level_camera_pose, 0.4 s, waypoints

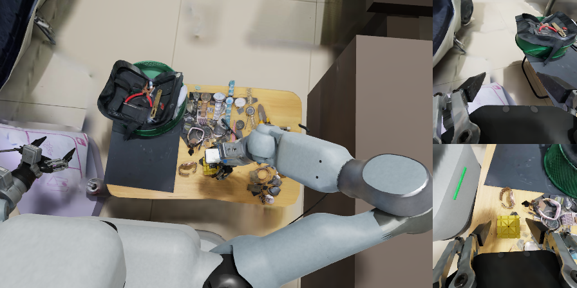R -24 1067 136, -51 85 -7, -13 1 99, 76. L -492 1012 199, 29 61 74, 93 -1 -36, 101. Camera 1120, 0 98 19, 100 0 0
R494767284449585493487501599076 L377753300529561574593499464101

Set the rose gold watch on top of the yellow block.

R479764283439576479467500594070
